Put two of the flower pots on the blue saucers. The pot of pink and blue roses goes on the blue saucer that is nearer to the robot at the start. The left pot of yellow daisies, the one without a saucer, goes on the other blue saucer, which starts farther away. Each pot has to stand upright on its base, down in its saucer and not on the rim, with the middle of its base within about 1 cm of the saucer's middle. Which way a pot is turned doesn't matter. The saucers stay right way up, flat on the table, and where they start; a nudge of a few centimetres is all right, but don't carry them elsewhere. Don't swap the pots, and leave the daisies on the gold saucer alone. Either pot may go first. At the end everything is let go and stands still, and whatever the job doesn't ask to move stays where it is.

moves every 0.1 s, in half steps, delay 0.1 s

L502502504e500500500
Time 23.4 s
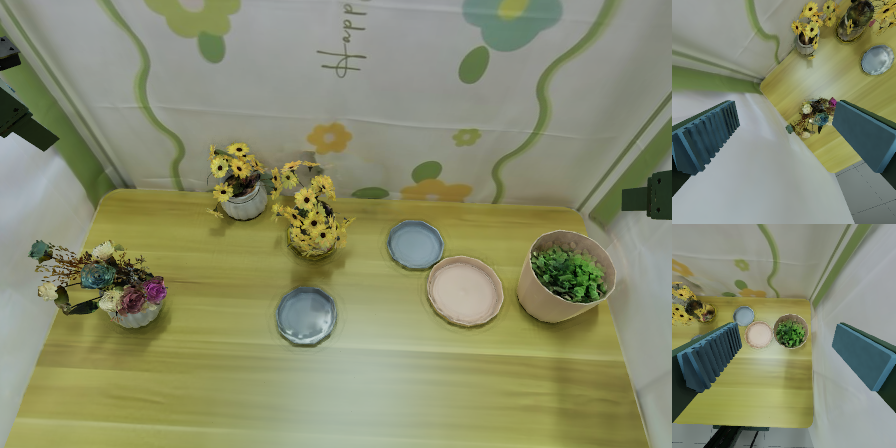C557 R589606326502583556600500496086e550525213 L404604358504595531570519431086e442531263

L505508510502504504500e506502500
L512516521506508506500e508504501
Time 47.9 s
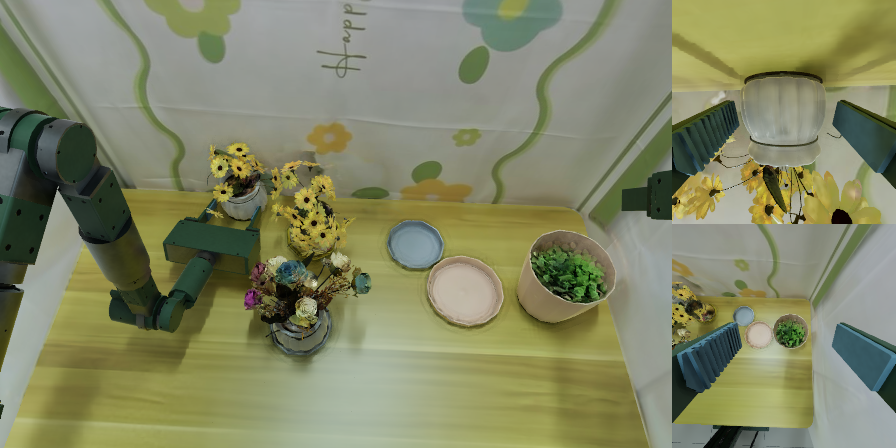C557 R589606326502583556600500496086e550525213 L449696391520534592402500521086e427589332

L504504520
L503504518
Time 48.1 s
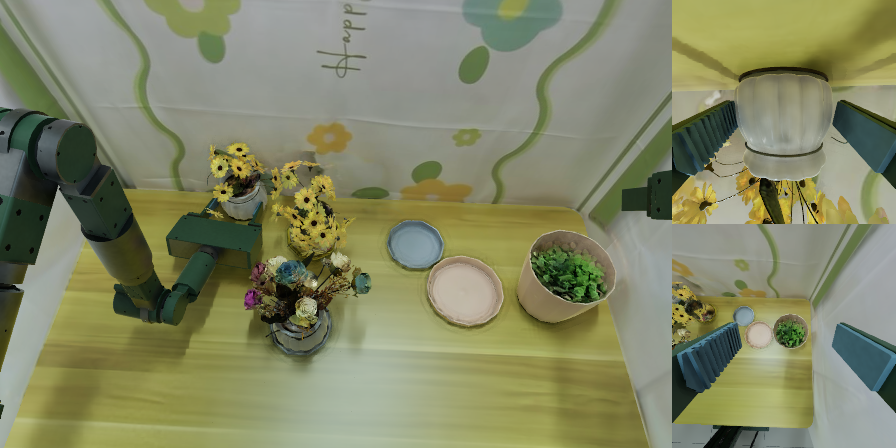C557 R589606326502583556600500496086e550525213 L450697393520534592402500521086e427589332

L503504510
L502502504
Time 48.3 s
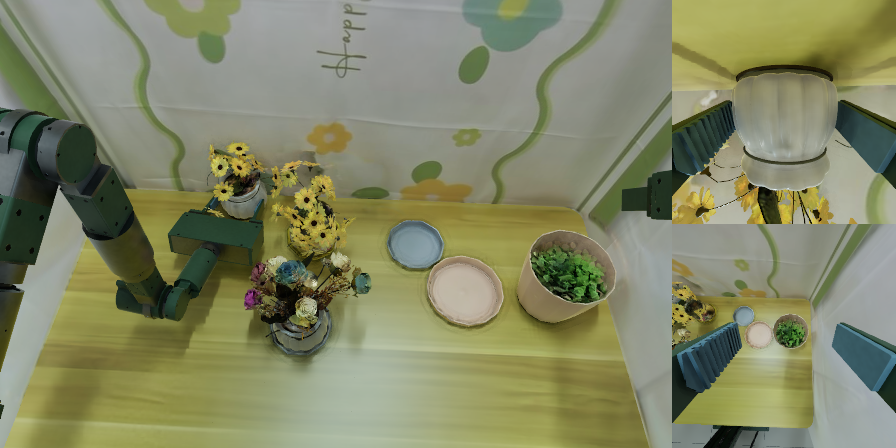C557 R589606326502583556600500496086e550525213 L450697395520534592402500521087e427589332

L500500502500500500487
L500500500500500500487
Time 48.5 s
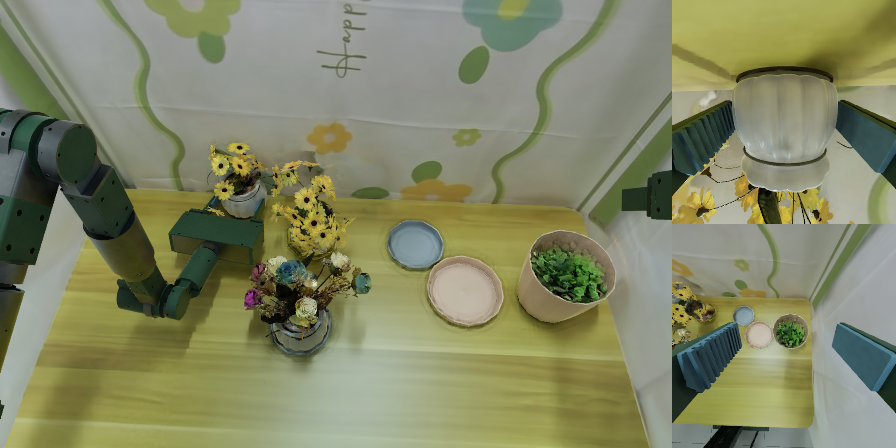C557 R589606326502583556600500496086e550525213 L450697395520534592402500521087e427589332

L500500500500500500488
hold
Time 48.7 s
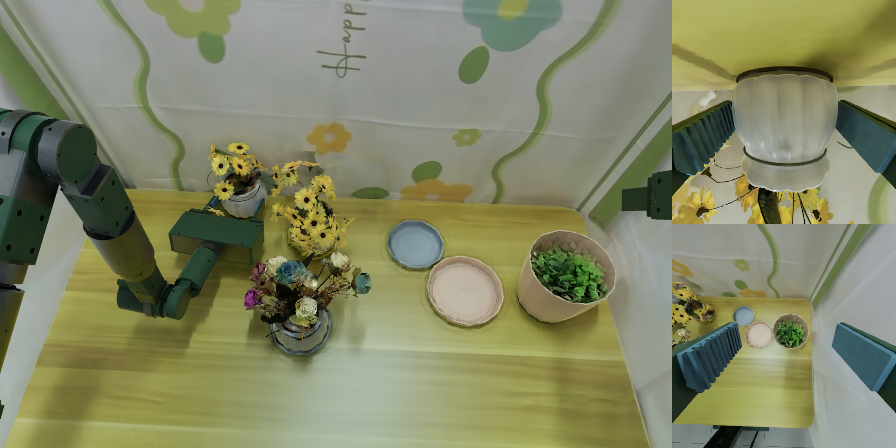C557 R589606326502583556600500496086e550525213 L450697395520534592402500521087e427589332

hold
L500492500
L500484498
L492450495500486500490
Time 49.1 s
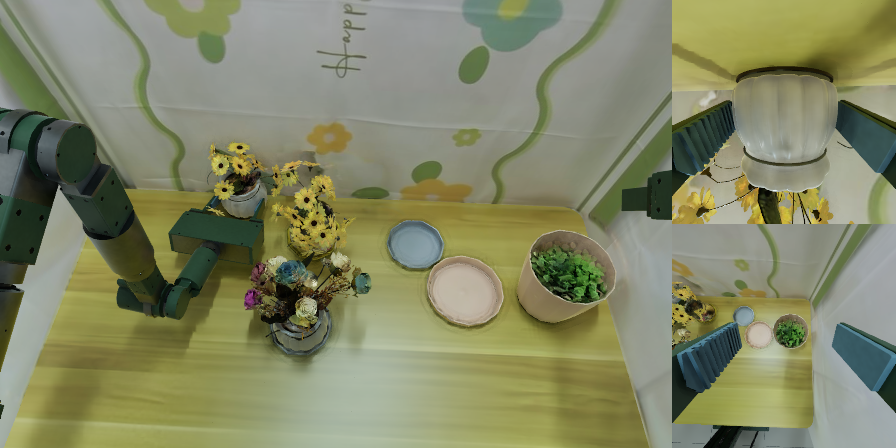C557 R589606326502583556600500496086e550525213 L450697395520534592402500521087e427588332

L483418491500472500490
L481406489500470500490e513416457
